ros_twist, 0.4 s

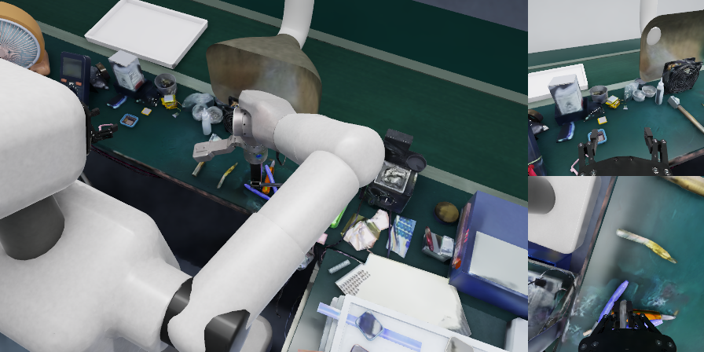R 417 -82 29, 0 1 -100, 93 37 0, 10. L 362 329 139, 93 -26 -27, -28 -96 -3, 70. Camera -62 -342 966, 46 23 -86, 43 -90 -1

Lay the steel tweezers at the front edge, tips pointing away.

right_twist: {linear: {x: 0.002, y: 0.000, z: 0.033}, angular: {x: 0.00, y: 0.00, z: 0.00}}
right_gripper: {position: 0.000}
left_twist: {linear: {x: 0.000, y: 0.000, z: 0.000}, angular: {x: 0.00, y: 0.00, z: 0.00}}
left_gripper: {position: 0.070}
